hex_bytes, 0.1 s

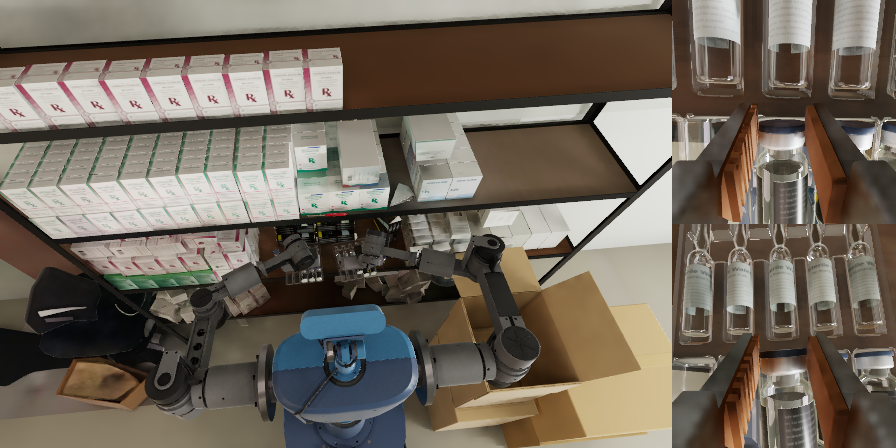R 63 1204 641, -10 88 47, 99 2 16, 20. L -144 1234 626, 1 98 18, 99 -4 14, 19. Camera 1278, -1 83 56, 100 1 0

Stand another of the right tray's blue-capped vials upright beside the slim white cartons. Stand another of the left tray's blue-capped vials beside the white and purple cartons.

800800800800800800C89809800808802811803C89
